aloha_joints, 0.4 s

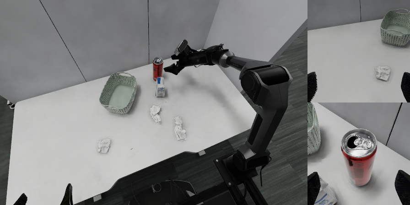R joints -7 116 -81 72 42 -102, 522 -231 161, 60 57 -56, 69 -73 0, 87. L joints -8 -1 -29 2 60 8, 114 299 274, 88 -9 -46, -14 -99 -9, 100. Camera 33 39 717, 47 -17 -87, -35 -94 0
[-0.143, -0.017, -0.503, 0.033, 1.046, 0.131, 1.00, -0.115, 2.024, -1.422, 1.259, 0.734, -1.785, 0.87]

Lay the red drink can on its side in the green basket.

[-0.143, -0.017, -0.503, 0.033, 1.046, 0.131, 1.00, -0.059, 2.113, -1.509, 1.272, 0.689, -1.765, 0.86]
